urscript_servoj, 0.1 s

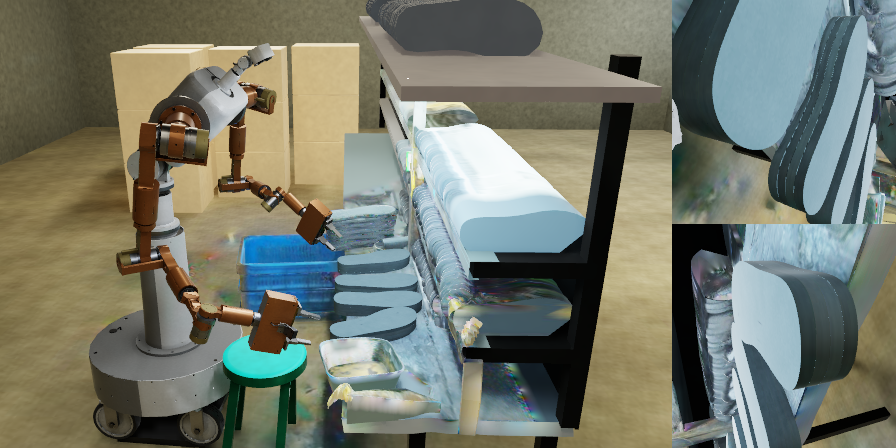R joints 127 -108 -22 -100 74 72 -5, 357 -449 77, 86 37 -35, -32 -14 -94, 70. L joints 53 83 -49 -107 40 47 -129, 357 150 95, 76 -40 -52, 41 -33 85, 60. Camera 575 -1838 892, -10 93 -34, 99 11 0
servoj([2.2210, -1.8880, -0.3862, -1.7435, 1.2960, 1.2599, -0.0947]) # right
rq_move(43) # right
servoj([0.9314, 1.4549, -0.8574, -1.8671, 0.6943, 0.8159, -2.2502]) # left
rq_move(72) # left

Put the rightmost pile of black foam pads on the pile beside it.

rq_move(44) # right
servoj([1.1521, 1.6306, -1.1211, -1.7132, 1.2641, 0.3385, -2.6757]) # left
rq_move(49) # left
